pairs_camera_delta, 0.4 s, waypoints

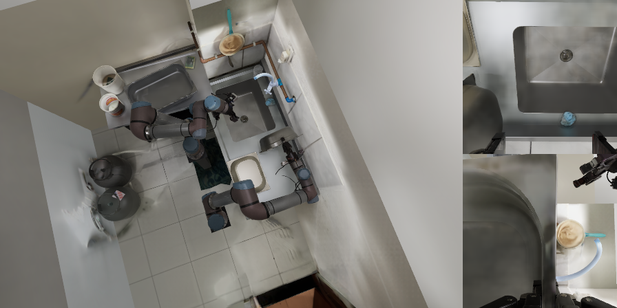R 352 -100 1535, -42 -88 20, -1 -21 -98, 11. L 28 -277 1471, 45 0 89, -34 -93 17, 88. Camera 1784, 0 -18 -98

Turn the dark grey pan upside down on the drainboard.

R: position x=+3 y=+1 z=+4 rotation rx=+7.5 ry=-2.6 rz=+4.2 grip=-11
